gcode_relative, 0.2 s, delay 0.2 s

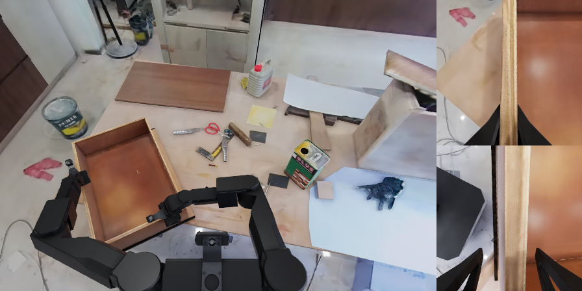R 301 217 124, 1 31 -95, 88 45 15, 60. L 496 668 130, 52 26 -81, 45 -89 1, 14. Camera -88 -12 1278, 57 -1 -82, 0 -100 1

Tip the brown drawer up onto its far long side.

T1 G91 G1 X-0.3 Y-1.8 Z0.0 A0.0 B0.0 C0.5 S46.6
T2 G91 G1 X0.0 Y0.0 Z0.0 A0.0 B0.0 C0.0 S6.9
